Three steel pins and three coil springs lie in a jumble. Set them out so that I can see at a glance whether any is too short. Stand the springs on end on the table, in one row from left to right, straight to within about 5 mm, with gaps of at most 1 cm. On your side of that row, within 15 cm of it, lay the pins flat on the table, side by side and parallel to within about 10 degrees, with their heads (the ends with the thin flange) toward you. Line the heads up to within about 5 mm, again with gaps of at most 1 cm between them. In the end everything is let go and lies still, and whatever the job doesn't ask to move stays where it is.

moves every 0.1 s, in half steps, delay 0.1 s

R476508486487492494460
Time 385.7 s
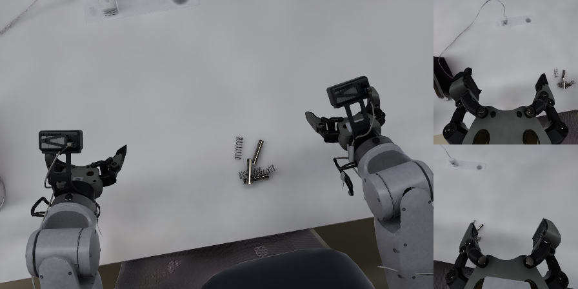C577 R553765338476551583595496530121e587762213 L437762306497560580600497506121e447758186

R454514471473484490460
R444514472471478488460
R447520474473478488460
R449530474474480486460e514490559
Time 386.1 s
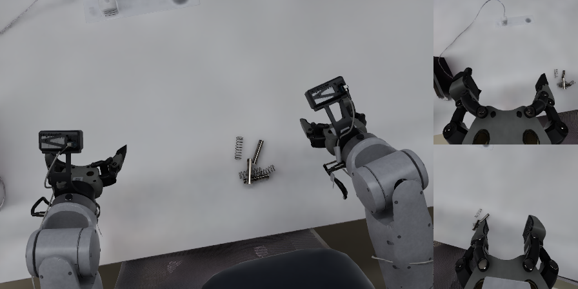C577 R544771331472568568591495541071e587762221 L437762306497560580600497506121e447758186

R449534474474480484460e536482570
R455536475475478480476
R459538476475478480489
R473540480475478474500e587412624
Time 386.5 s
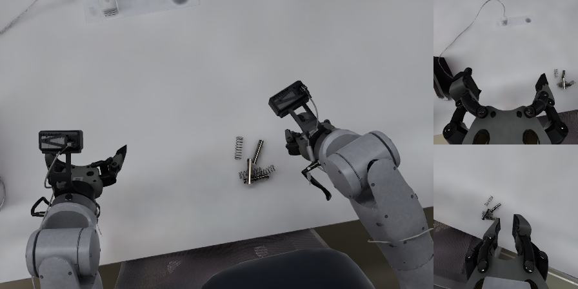C577 R531780324470582548583498555025e595756236 L437762306497560580600497506121e447758186

R472540482478478472500e549410618
R474538486480478473500
R468538483479478475500
R462536482479480475500e464430592
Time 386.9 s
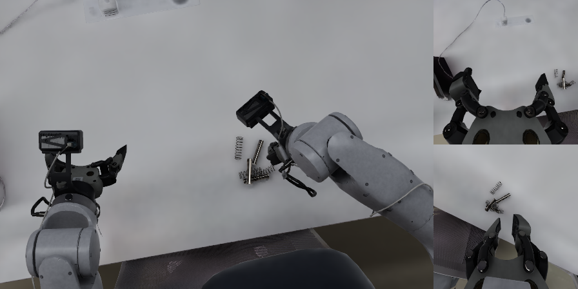C577 R523790317479594527573497568024e603741257 L437762306497560580600497506121e447758186

R460534482481480475500e451432584
R476516497492488483500
R477510495494490487500
R474514486490488486500
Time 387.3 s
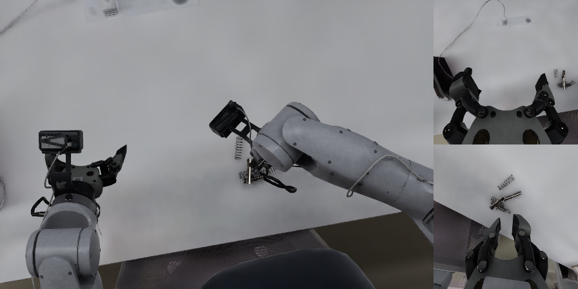C577 R517797312490599514565495576024e595731271 L437762306497560580600497506121e447758186

R472514486490488486500e454464536
R479510493494490489500
R488504500497494493500
R494502497498458498500
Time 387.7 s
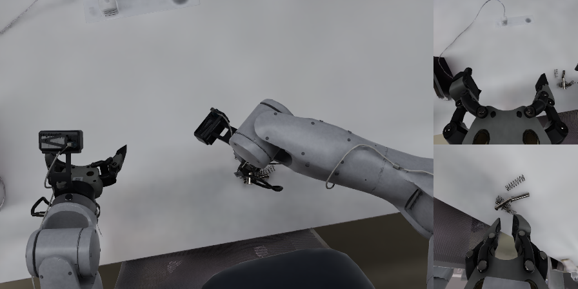C577 R513800309497600507559496581024e588725276 L437762306497560580600497506121e447758186

R498500500500420498500e501458520
R500498502502408500500e502448525
R507496509504408499500
R505498505502408498500
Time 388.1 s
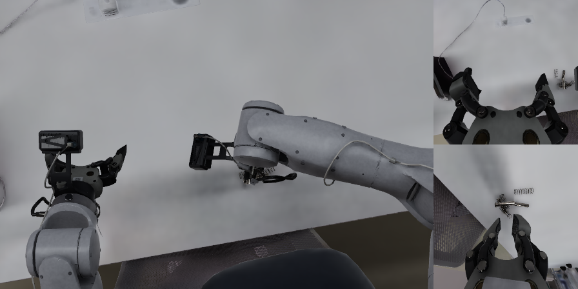C577 R511801307494600504506496600024e587720280 L437762306497560580600497506121e447758186

R502498502500408498500
R502498502500408500500e498460516
R499498504502408500500e498462514
R505496507504408499500
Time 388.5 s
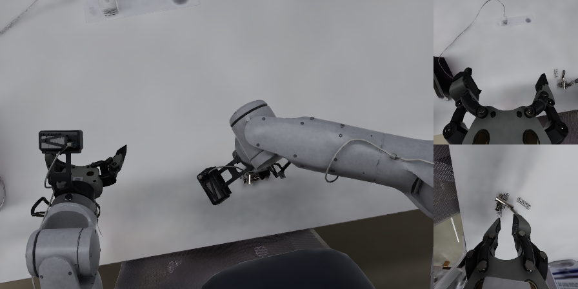C577 R510801305492600500440496580024e586712282 L437762306497560580600497506121e447758186

R502498500502408498500
R513500508505420493500e440358524
R523506509505432491500e448398513
R525506510505454491500e461432504
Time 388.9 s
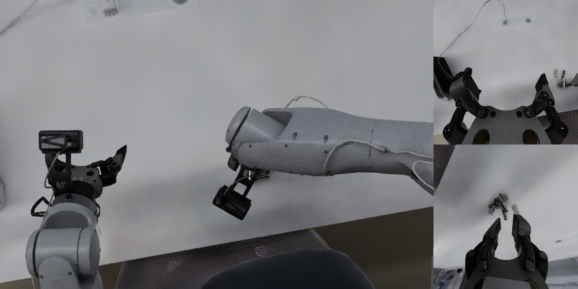C577 R509802303490600497410492542024e581697286 L437762306497560580600497506121e447758186

R515506508505466493500
R503510505507464497500
R500514500507462497500
R502512498507462497500e460460496
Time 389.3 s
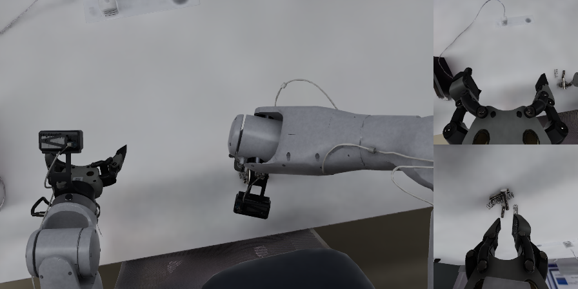C577 R512804304495600500401495514024e576688287 L437762306497560580600497506121e447758186

R500506498502478498500e466464497
R507498505503492496500
hold
hold
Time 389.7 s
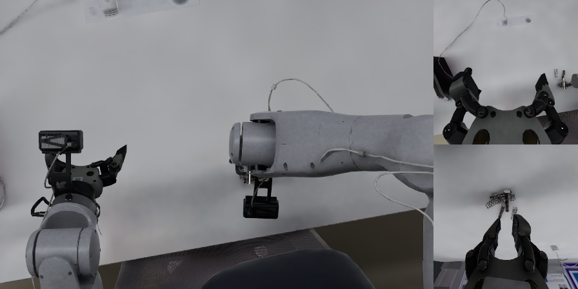C577 R513805303495600500400495501024e571684286 L437762306497560580600497506121e447758186

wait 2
R500530502494498501500
R500556502490498501500
R504556501490498499500
R500540498e468514497
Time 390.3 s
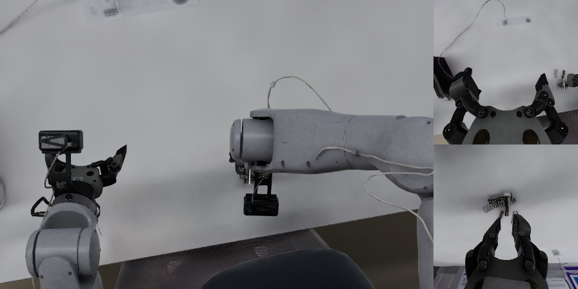C577 R513811303495600496400495500024e569688286 L437762306497560580600497506121e447758186

R500530500e470506498
R502522500
R500518500
R500512498
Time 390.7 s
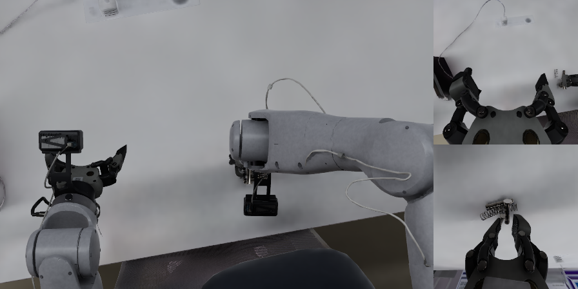C577 R513817303495600495400495500024e565690286 L437762306497560580600497506121e447758186

R500510500
R500506500500500500482
R500502500500500500482e488494498
R500500498500500500491e490494499
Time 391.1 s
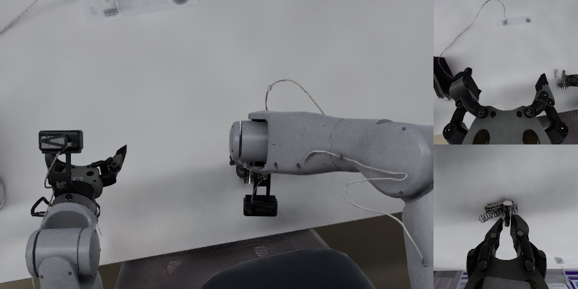C577 R513818303495600494400495500013e564691286 L437762306497560580600497506121e447758186

hold
hold
hold
R500476500
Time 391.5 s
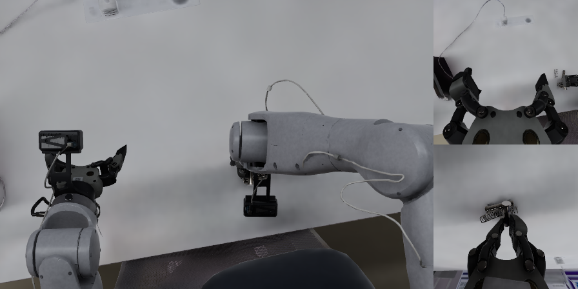C577 R513818303495600495400495500010e563690286 L437762306497560580600497506121e447758186

R500448500
R497458504
R497484504
hold
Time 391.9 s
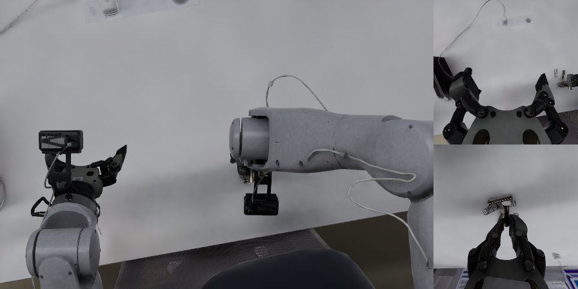C577 R513812303495600495400495499010e565685286 L437762306497560580600497506121e447758186

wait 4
R529494508
R556488516500496500500
R562486521
R560498521500496498500
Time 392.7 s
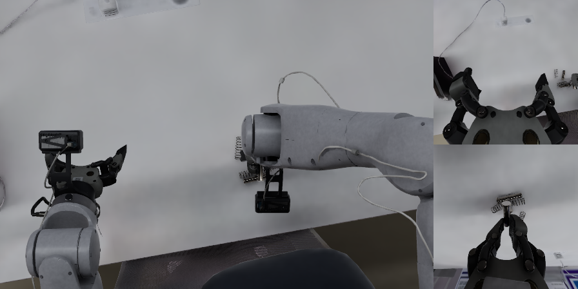C577 R520811305495600494400495498010e569683286 L437762306497560580600497506121e447758186

R564512519500494500500
R552512516
R543514510500496498500
R537518511500492500500
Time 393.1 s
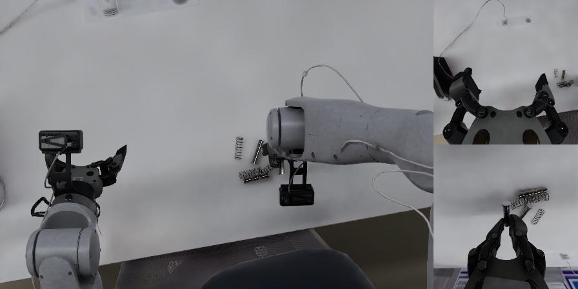C577 R530812308495600494400495494010e574682286 L437762306497560580600497506121e447758186

R529516508
R521514505500498498500
R518516505502494500500
R514514504
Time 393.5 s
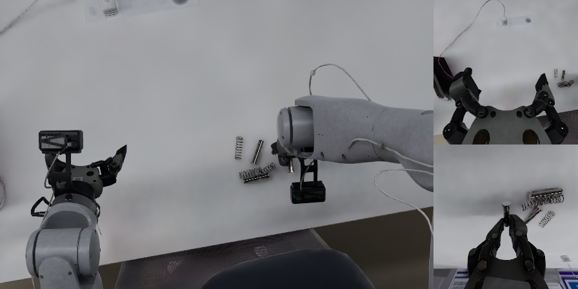C577 R535815309496600494401495490010e576683286 L437762306497560580600497506121e447758186

R512512502500496500500
R508512503500494500500
R510514503500494498500
R506514503500492500500
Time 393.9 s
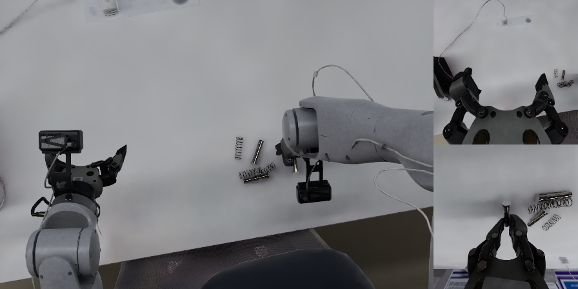C577 R538817310496600494401495487010e576684286 L437762306497560580600497506121e447758186

R502514500500492500500
R504514501500492498500
R500516500
R500516500
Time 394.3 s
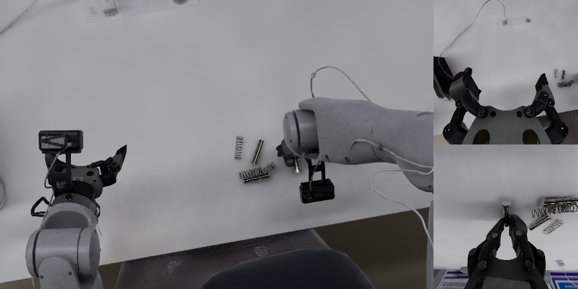C577 R539820310496600494402495482010e575686286 L437762306497560580600497506121e447758186

R500510500
R500504500
hold
R498502502500500500506
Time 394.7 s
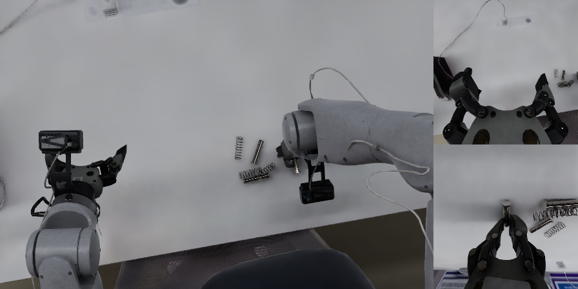C577 R539821310497600494402495482010e574687287 L437762306497560580600497506121e447758186

R498502502500500500506
R500502500500500500505
hold
hold
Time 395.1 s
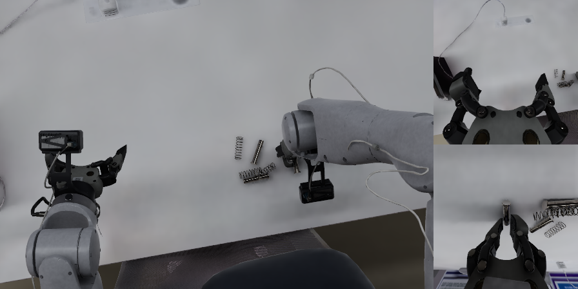C577 R539822310497600494402496482015e574687287 L437762306497560580600497506121e447758186

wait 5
R500474502
R500448502
R467436507502510500509
R436438507502520500509
